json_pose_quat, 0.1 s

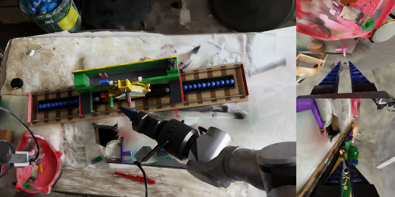R 324 7 72, 40 86 -32, -6 38 92, 19. L 143 408 85, -9 49 -87, -98 -18 1, 29. Camera 142 -205 855, 26 17 -95, 3 -99 -17
{"right": {"position": [0.324, 0.007, 0.072], "rotation": [0.189, 0.090, 0.807, 0.552], "gripper": 0.019}, "left": {"position": [0.143, 0.408, 0.085], "rotation": [0.162, -0.741, 0.621, 0.199], "gripper": 0.029}}

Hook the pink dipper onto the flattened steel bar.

{"right": {"position": [0.324, 0.007, 0.073], "gripper": 0.018}, "left": {"position": [0.143, 0.410, 0.080], "rotation": [0.162, -0.741, 0.621, 0.198], "gripper": 0.030}}
